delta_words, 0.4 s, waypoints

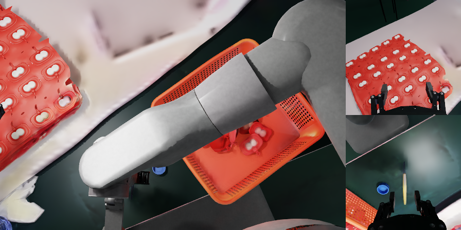R -89 897 53, 1 100 -1, -100 1 5, 36. L -347 722 166, -13 57 81, 99 4 13, 71. Camera 989, 0 98 21, 100 0 0

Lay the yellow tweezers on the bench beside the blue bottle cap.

R left 2 up 56 away 2 tipleft 1 open 14
